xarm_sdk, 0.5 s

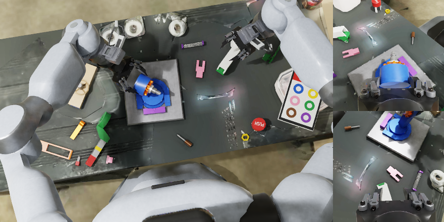R 485 -265 155, -3 38 -92, 90 42 14, 47. L 442 25 122, -35 -45 -82, -80 61 0, 64. Camera 118 1 1500, 16 -3 -99, -18 -98 0
right.set_servo_cartesian([485.2, -265.2, 155.3, 171.3, -20.7, 118.0])
right.set_gripper_position(448)
left.set_servo_cartesian([441.5, 25.3, 121.8, 179.7, -35.0, -127.1])
left.set_gripper_position(606)

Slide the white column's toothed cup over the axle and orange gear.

right.set_servo_cartesian([501.2, -298.5, 124.8, 177.5, -4.4, 129.9])
right.set_gripper_position(461)
left.set_servo_cartesian([441.3, 25.2, 121.8, 179.7, -35.0, -127.1])
left.set_gripper_position(210)
